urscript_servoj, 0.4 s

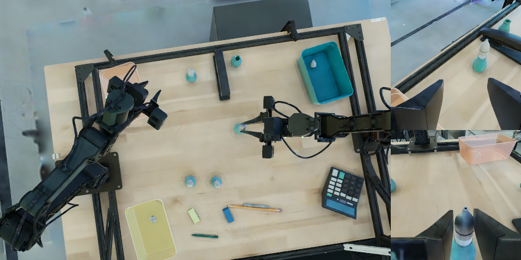R joints -8 101 31 49 1 0, 76 -31 96, 18 91 -38, 98 -19 1, 19. L joints 47 58 29 -7 1 2, 225 234 156, 57 -58 -58, -72 -70 -1, 42. Camera 34 131 1009, 6 -1 -100, -15 -99 0
servoj([-0.1423, 1.7680, 0.5457, 0.8476, 0.0168, -0.0041]) # right
rq_move(196) # right
servoj([0.8223, 1.0077, 0.5072, -0.1191, 0.0194, 0.0304]) # left
rq_move(121) # left

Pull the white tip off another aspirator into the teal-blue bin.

rq_move(238) # right
servoj([0.7364, 1.1229, 0.5121, 0.0258, 0.0092, 0.0265]) # left
rq_move(119) # left
